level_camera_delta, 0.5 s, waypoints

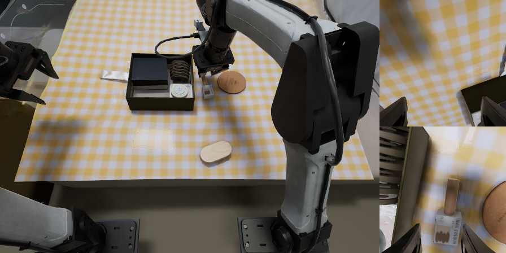R 52 475 393, -14 98 12, 96 11 27, 37. L -330 375 264, 16 98 8, 25 -12 96, 66. Camera 551, 0 91 41, 100 0 0

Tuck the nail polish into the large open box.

R504500506507509505501 L500500500500500500501
